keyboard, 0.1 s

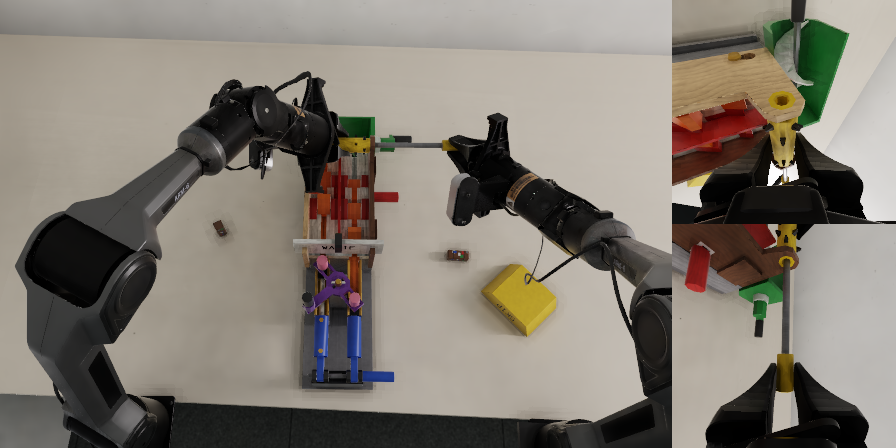R 180 698 411, -49 43 76, 0 -87 49, 16. L 0 695 417, 50 82 29, 2 -34 94, 22. Camera 840, -1 93 38, 100 1 0

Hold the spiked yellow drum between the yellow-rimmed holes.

R> a2 x16 L> x14
